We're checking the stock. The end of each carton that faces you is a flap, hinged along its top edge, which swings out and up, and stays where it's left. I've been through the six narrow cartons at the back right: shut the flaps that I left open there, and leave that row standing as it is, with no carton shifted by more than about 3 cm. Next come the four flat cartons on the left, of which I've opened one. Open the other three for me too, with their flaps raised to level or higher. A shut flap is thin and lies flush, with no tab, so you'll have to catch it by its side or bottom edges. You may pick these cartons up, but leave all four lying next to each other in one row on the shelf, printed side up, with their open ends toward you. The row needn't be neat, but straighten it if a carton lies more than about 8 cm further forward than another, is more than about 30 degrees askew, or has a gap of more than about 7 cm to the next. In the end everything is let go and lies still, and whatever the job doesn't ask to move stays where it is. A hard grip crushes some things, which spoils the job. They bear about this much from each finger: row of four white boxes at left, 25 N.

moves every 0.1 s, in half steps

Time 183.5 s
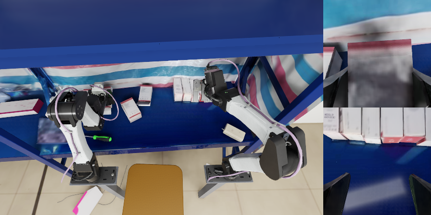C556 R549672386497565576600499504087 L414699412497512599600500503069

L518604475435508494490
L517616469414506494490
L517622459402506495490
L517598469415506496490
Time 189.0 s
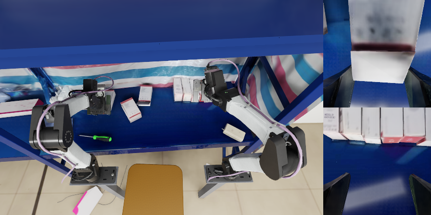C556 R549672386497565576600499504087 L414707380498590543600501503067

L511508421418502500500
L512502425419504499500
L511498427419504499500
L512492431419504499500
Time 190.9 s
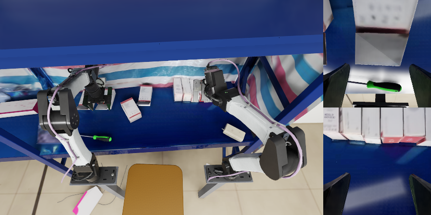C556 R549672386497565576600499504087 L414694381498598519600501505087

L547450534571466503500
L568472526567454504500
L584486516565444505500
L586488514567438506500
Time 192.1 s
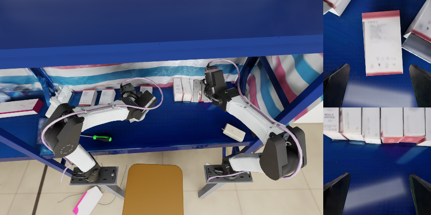C556 R549672386497565576600499504087 L456689377461557572588501548087

L519508495511490510500
L513510495506494509500
L497500497504494507500
L490488500504496507500
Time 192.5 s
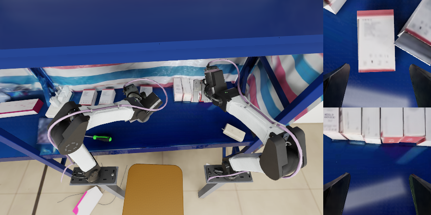C556 R549672386497565576600499504087 L459689377459554573587499549087

L488490501504496507500
L487492499504496507500
L489494499504498507500
L491494498504498507500
L491494498504498507500
L491494498504498507500
L489494499504498507500
L489494499504498507500
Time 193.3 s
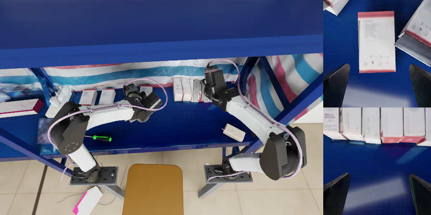C556 R549672386497565576600499504087 L459688377458554573587499550087

L491496498501498506500
L491496498501498506500
L491496498
L494496500
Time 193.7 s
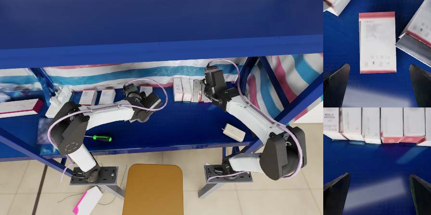C556 R549672386497565576600499504087 L458688377458553573587500550087

L494496500
L494496500
L494496500
L496496499
L496496499
L496496499
L496498499
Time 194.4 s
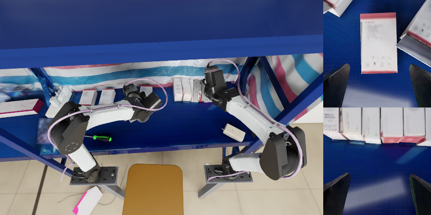C556 R549672386497565576600499504087 L458688377457553573587501550087

hold
hold
hold
hold
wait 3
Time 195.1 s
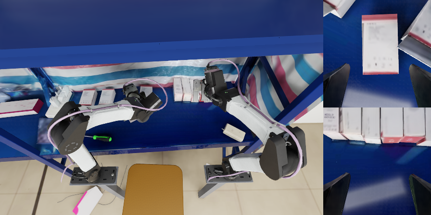C556 R549672386497565576600499504087 L457688377456552573586501551087

hold
hold
hold
L513542503496500493500
L524584506494498485500
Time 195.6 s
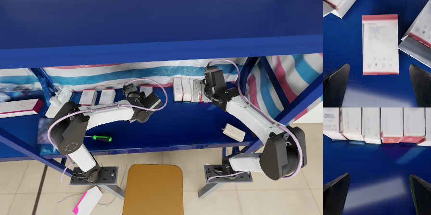C556 R549672386497565576600499504087 L457688377456552573586500551087

L520600507490500486500
L514610505485502489500
L508590506485504491500
L503576514487504491500
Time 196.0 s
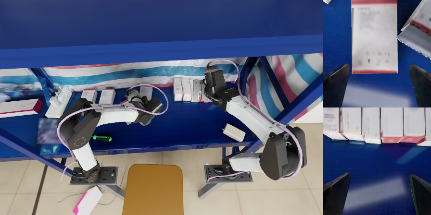C556 R549672386497565576600499504087 L460699378458556572586500551087

L496558517489506490500
L492544516491510490500
L488532509494518491500
L486524503496526493500
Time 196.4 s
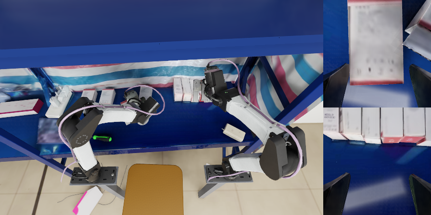C556 R549672386497565576600499504087 L457705379461559571587500549087

L487508499500536492500
L493494504504544491500
L493490504504550493500
L493494504505554495500
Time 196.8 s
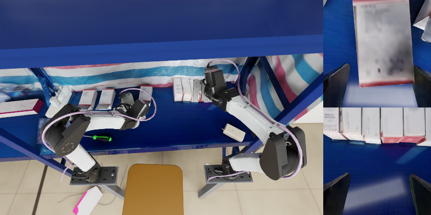C556 R549672386497565576600499504087 L452705377474560576594499534087

L488498501503552497500
L485498499503552497500
L484500500501544498500
L481502499501538498500
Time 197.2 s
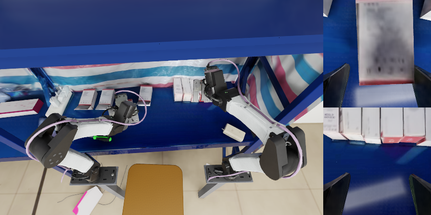C556 R549672386497565576600499504087 L446705375487561578599499517087

L488502501501528498500
L490504500501520498500
L493498504504510499500
L489494507505504503500
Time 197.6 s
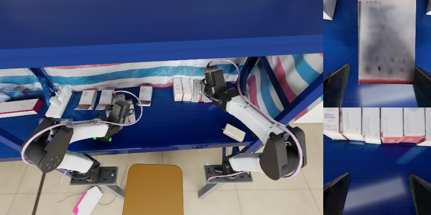C556 R549672386497565576600499504087 L443706375490562578599501512087

L491494506
L493494506
L493494506
L493494506
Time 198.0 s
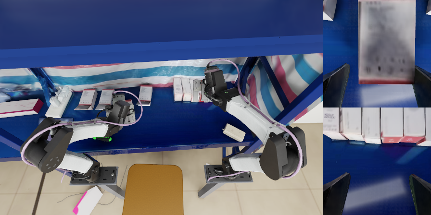C556 R549672386497565576600499504087 L443705375490561578599502511087

L493494506
L493494506
L495496505
hold
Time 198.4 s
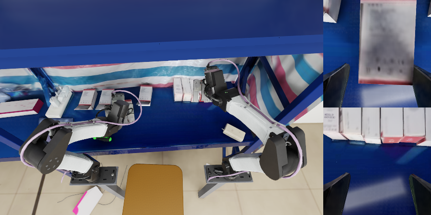C556 R549672386497565576600499504087 L442705375490561579599502511087

hold
hold
hold
hold
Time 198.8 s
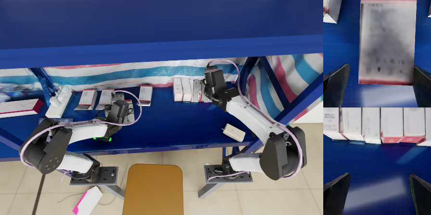C556 R549672386497565576600499504087 L442705375490560579599502511087

L504500501
L504500501
L504500501
L504500501
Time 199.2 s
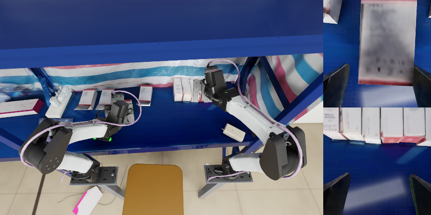C556 R549672386497565576600499504087 L442705376490560580599502511087

L526502529500512492500
L546506554499522488500
L541512581499520488500
L537508598500516490500
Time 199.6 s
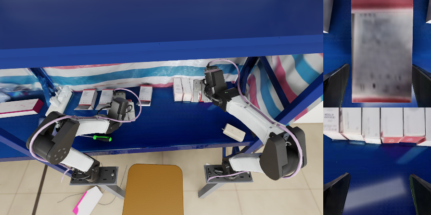C556 R549672386497565576600499504087 L443708382494562578600500507087

L525504591504510493500
L519506576505506495500
L517512551503506495500
L514514542503504495500
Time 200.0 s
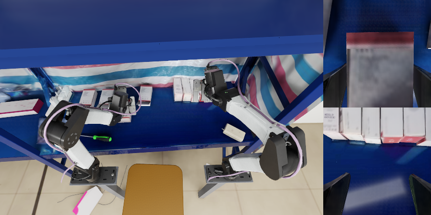C556 R549672386497565576600499504087 L443710391495562579600500507087

L514512532501504496500
L516514525
L515514517
L515514511497504497500
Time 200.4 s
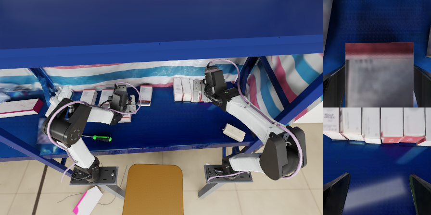C556 R549672386497565576600499504087 L443710394495560580600499507087

L502510501494500501500
L492504494493496504500
L492506494493496504493
L495506495493498504493
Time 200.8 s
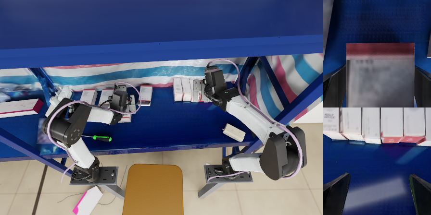C556 R549672386497565576600499504087 L442710394495560580600499507083

L497506495495498503486
L500506494494500501486
L500506494494500501486
L501504496494500501486
